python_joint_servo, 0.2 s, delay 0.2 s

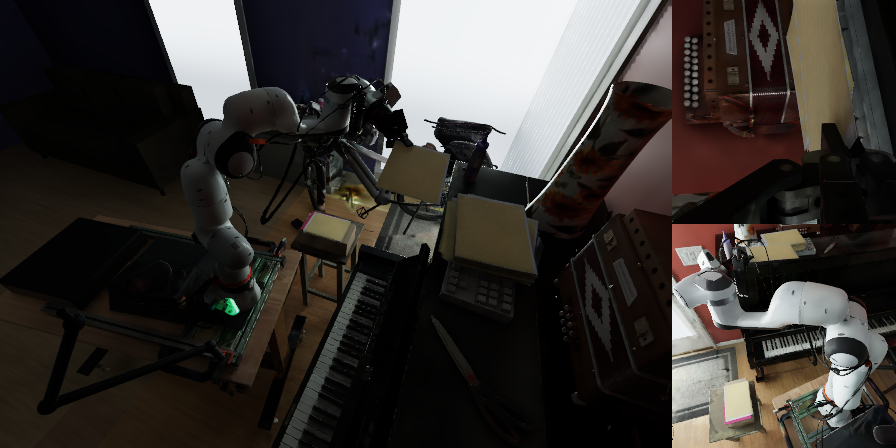R joints 59 1 -8 -94 -81 78 8, 219 -539 682, -78 -61 -14, 11 8 -99, 4. Camera -556 -518 1102, 69 17 -70, 23 -97 0
arm.servo_j([1.023, 0.012, -0.132, -1.647, -1.419, 1.368, 0.138])
arm.gripper.move(0.004)

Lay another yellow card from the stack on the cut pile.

arm.servo_j([0.945, 0.145, -0.180, -1.434, -1.391, 1.415, 0.045])
arm.gripper.move(0.000)
